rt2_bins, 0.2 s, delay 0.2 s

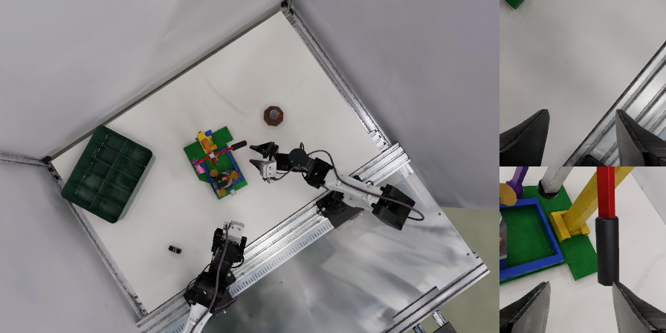R 312 -102 177, 65 72 -24, 73 -50 46, 49. L 115 117 190, 35 -51 -78, -78 -62 5, 49. Camera 205 -15 1425, 6 -4 -100, -56 -83 0

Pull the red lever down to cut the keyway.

0 128 128 128 128 128 128 108 140 116 115 127 117 143 110
